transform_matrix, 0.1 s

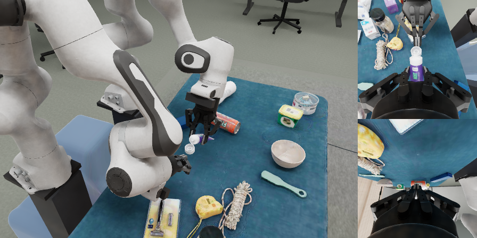R 429 -63 124, 7 84 -54, -100 9 1, 2. L 441 36 142, -3 -42 -91, -100 9 -1, 36. Camera 702 -627 796, -35 69 -63, 89 45 0
right matrix: -0.058 -0.996 0.065 0.429 -0.536 0.086 0.840 -0.063 -0.842 0.013 -0.539 0.124; gripper: 0.002
left matrix: -0.084 -0.996 -0.027 0.441 -0.905 0.088 -0.415 0.036 0.416 -0.010 -0.909 0.142; gripper: 0.036

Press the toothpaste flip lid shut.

right matrix: -0.049 -0.996 0.071 0.432 -0.533 0.086 0.842 -0.051 -0.845 0.003 -0.535 0.122; gripper: 0.000
left matrix: -0.085 -0.996 -0.028 0.440 -0.905 0.089 -0.415 0.036 0.416 -0.010 -0.909 0.142; gripper: 0.000
